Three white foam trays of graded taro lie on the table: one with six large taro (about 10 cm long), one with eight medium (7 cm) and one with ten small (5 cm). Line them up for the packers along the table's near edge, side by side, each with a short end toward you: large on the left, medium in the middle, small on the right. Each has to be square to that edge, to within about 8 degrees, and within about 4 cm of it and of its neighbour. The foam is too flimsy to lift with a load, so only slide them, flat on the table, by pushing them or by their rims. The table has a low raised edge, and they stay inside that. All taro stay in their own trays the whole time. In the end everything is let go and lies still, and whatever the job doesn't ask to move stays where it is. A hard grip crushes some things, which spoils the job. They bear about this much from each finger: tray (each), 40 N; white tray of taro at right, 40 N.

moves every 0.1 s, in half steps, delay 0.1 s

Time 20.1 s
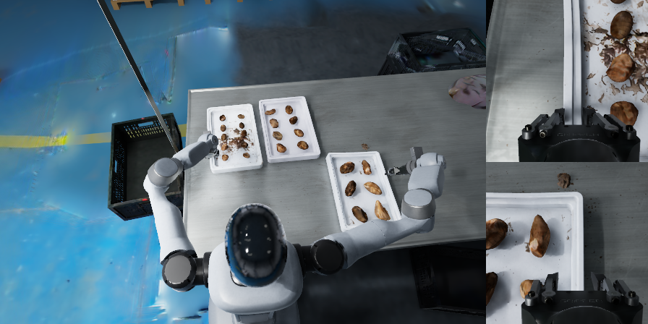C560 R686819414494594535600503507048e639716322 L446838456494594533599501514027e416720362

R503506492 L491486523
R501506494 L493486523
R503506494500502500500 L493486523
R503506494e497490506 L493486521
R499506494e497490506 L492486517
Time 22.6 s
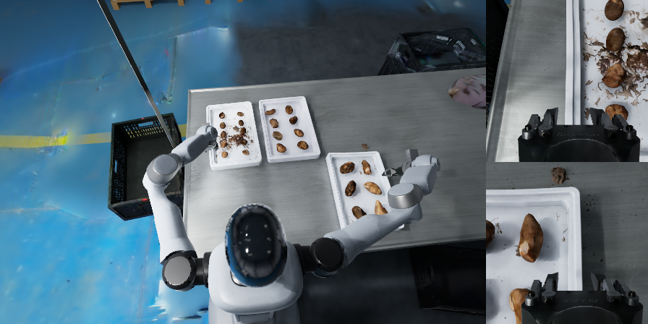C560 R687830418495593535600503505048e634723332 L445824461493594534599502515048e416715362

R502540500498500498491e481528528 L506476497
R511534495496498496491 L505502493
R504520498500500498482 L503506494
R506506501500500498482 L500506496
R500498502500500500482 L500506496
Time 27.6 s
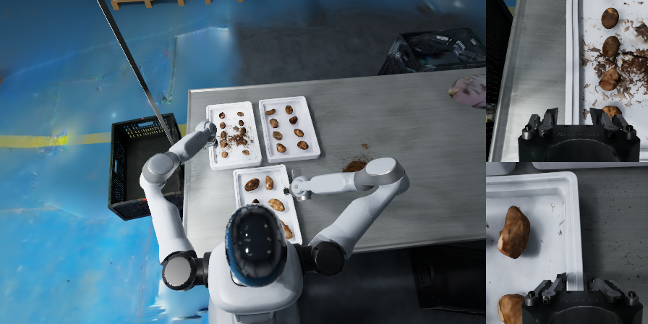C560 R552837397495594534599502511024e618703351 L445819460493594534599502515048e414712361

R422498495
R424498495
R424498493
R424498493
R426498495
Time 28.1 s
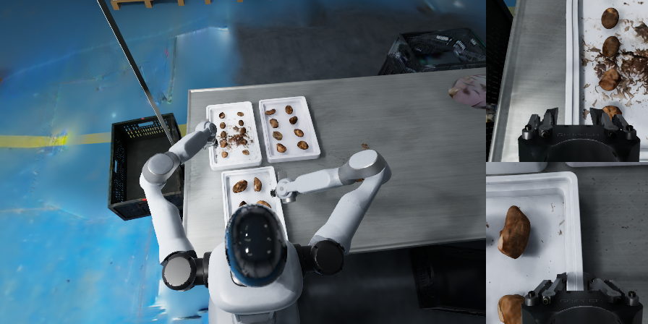C560 R535838395495594534599502511024e607705361 L445819460493594534599502515048e414712361

R428498494e463530528
R428496492e465534526
R429498490
R452498496
R464498498
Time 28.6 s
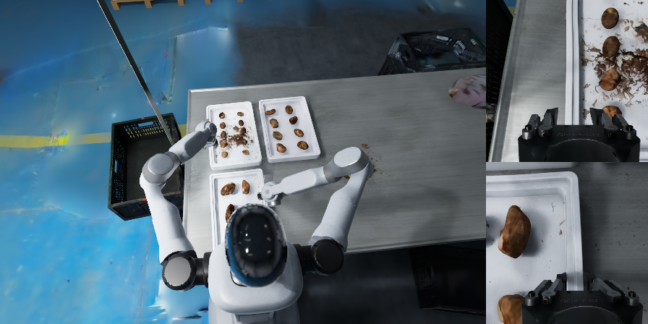C560 R520838391494594534599502512024e597711368 L445819460493594534599502515048e414712361

R466498498
R462496496e483520510
R468496496e489520507
R472498499
R474498501
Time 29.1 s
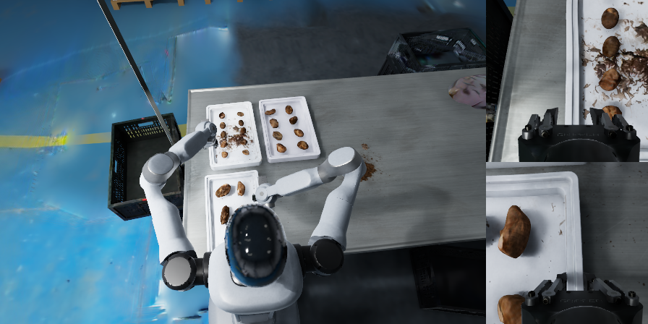C560 R514838389495594534599502511024e592714370 L445819460493594534599502515048e414712361

R478496501
R482496502
R482498502
R480498502
R482498502
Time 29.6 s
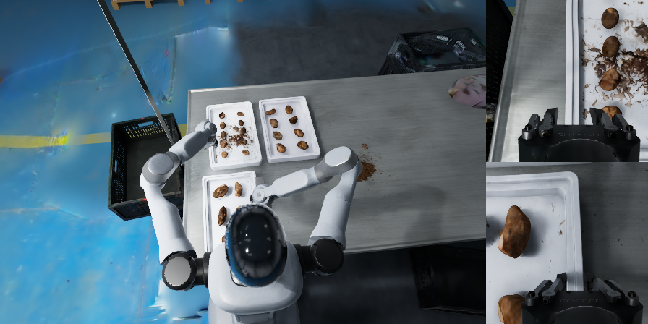C560 R511838388494594534599502512024e590715371 L445819460493594534599502515048e414712361

R487496505
R491496505
R491496505
R491496505
R491496505
R493498505
R496500504
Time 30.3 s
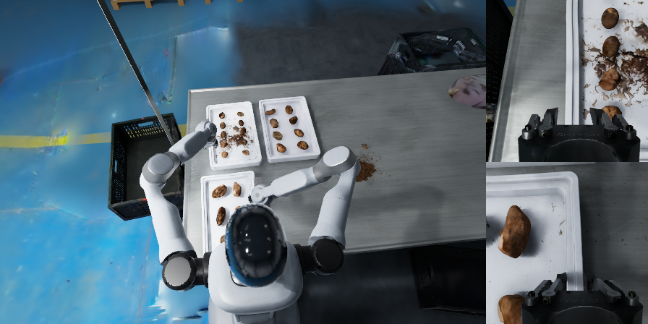C560 R509837388494594534599502512024e589715372 L445819460493594534599502515048e414712361

hold
hold
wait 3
R500502500500500500526
R500504500500500500526
R504474496498500498519
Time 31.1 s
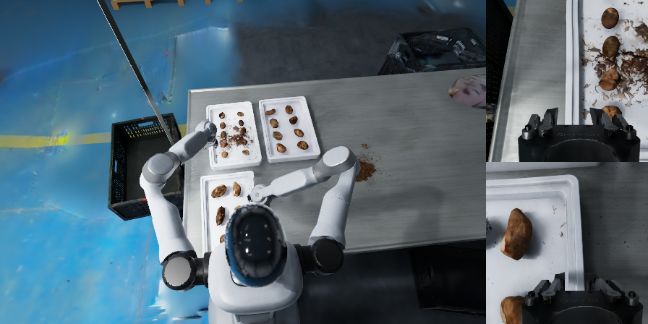C560 R508837389493594535599503511036e589715371 L445819460493594534599502515048e414712361

R507444495498500498506
R509416505500492500500
R517410510500488500500e560466469
R531438530502480498500e571484462
R538474539502470498500
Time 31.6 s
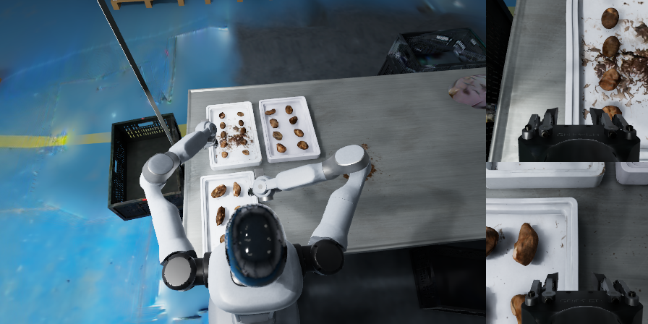C560 R510820392491593534598503518048e597707367 L445819460493594534599502515048e414712361

R551492546500468498500
R558494553500468498500
R544500535500482496500
R542502535500482496500
R544500539500468498500
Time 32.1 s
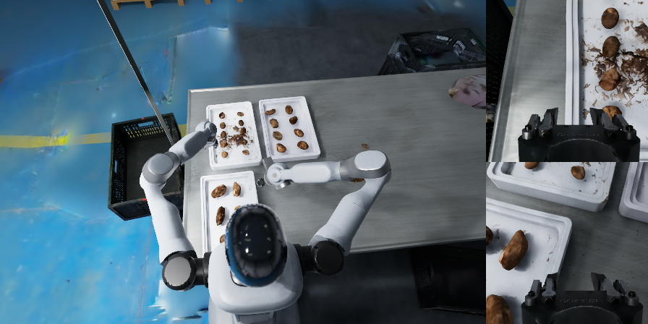C560 R518816403482593533590502544048e609703358 L445819460493594534599502515048e414712361

R544500535500484496500
R542502533500484496500e505472489
R544502539500468498500e501462488
R546504536500482496500
R546506536501484494500
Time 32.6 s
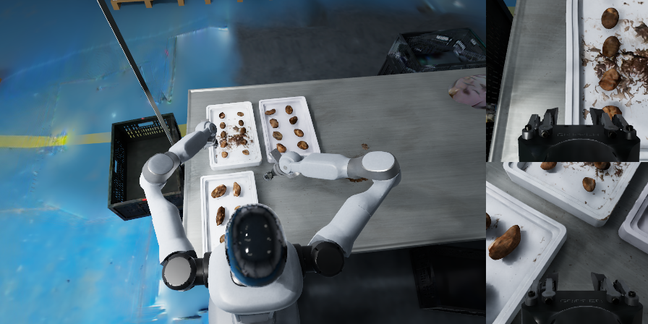C560 R526815413474592529576501565048e613698354 L445819460493594534599502515048e414712361

R546506540498468496500e488470499
R544504535498484496500e480460502
R547504542503484494500
R546508542500468496500
R544508535500484496500e473472511
